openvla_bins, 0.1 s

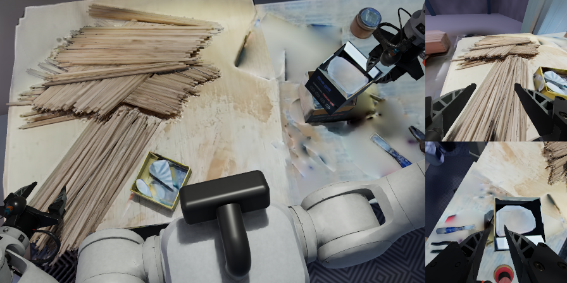R 405 -165 917, -22 39 89, -59 -78 20, 33. L -427 119 938, 12 -58 80, 99 14 -5, 82. Camera 1095, 0 -30 -95

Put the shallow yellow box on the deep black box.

121 131 125 127 126 126 106 128 128 128 128 128 128 255
